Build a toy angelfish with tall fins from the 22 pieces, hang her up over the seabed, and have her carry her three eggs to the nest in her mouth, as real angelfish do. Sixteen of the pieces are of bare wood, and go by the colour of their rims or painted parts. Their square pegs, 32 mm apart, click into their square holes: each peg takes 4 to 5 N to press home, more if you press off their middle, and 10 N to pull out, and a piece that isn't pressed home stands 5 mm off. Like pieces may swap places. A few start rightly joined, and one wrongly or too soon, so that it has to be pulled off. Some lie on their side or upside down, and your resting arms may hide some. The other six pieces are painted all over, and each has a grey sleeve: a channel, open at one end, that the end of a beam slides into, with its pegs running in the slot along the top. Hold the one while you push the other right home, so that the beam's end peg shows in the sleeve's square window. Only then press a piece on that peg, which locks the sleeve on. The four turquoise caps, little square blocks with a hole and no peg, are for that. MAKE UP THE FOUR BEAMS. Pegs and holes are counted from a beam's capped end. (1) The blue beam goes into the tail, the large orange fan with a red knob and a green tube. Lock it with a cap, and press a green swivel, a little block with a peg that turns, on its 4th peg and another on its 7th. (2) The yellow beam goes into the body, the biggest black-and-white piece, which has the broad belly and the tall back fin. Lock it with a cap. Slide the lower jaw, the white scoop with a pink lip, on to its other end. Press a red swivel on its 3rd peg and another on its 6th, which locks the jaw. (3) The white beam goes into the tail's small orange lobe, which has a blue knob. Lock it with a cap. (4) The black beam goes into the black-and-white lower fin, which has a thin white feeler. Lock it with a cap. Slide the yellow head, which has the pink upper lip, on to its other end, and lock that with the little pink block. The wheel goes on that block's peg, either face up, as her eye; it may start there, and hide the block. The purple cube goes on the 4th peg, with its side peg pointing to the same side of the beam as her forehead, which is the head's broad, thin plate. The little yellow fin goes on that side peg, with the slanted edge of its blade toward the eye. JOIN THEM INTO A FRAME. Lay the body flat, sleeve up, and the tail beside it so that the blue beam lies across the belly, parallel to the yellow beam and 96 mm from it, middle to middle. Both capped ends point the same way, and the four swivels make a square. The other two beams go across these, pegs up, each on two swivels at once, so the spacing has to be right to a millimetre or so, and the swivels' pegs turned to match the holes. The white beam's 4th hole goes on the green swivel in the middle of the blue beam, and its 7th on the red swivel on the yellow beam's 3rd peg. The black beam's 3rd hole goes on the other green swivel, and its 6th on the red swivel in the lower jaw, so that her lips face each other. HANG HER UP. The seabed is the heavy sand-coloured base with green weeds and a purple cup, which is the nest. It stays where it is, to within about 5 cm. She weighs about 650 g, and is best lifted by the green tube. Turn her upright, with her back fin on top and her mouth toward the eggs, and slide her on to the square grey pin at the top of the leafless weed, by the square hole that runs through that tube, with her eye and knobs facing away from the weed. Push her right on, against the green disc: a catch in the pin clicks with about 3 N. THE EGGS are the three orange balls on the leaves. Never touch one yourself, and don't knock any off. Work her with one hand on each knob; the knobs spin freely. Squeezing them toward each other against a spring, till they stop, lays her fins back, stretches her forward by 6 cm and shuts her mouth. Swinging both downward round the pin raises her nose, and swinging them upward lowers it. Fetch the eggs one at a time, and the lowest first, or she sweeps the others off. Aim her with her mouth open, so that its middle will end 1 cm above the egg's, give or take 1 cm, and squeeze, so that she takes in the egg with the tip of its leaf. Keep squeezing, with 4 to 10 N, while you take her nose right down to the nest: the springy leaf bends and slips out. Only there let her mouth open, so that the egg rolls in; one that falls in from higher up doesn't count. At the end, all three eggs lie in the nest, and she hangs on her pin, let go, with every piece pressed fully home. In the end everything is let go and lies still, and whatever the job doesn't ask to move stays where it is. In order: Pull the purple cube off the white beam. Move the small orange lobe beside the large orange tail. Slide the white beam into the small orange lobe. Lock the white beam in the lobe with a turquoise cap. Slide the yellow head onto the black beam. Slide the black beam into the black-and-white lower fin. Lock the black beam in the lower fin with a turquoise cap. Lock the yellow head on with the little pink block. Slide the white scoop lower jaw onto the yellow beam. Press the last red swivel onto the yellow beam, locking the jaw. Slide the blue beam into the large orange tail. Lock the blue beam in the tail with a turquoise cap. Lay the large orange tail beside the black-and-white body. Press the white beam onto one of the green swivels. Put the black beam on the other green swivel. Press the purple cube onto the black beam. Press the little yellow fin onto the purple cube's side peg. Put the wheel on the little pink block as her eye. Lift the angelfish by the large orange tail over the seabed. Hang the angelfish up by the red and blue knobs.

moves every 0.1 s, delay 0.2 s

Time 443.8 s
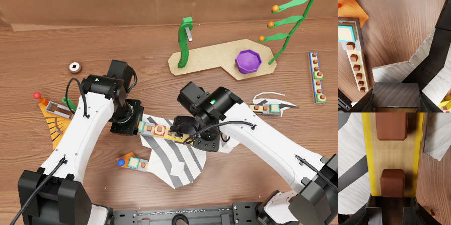C570 R522688297498600493520507598038 L470687309522597494518502598038

R497500501499499499490
R497500501
hold
hold
hold
